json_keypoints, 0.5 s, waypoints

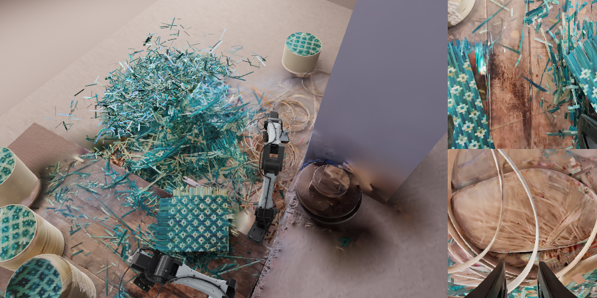R 161 -633 132, 3 -12 -99, -64 76 -11, 27. L 276 275 361, 46 1 -89, -2 -100 -2, 98. Camera -146 426 1751, 27 -47 -84, -87 -49 0
{"right": {"points": [157.6, -618.5, 250.8, 176.1, -651.1, 134.3, 145.6, -615.2, 129.1]}, "left": {"points": [220.1, 274.0, 467.0, 274.8, 216.4, 359.4, 276.7, 334.5, 362.0]}}

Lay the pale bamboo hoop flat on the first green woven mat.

{"right": {"points": [155.8, -616.9, 242.4, 169.7, -645.7, 124.4, 140.1, -609.8, 121.4]}}
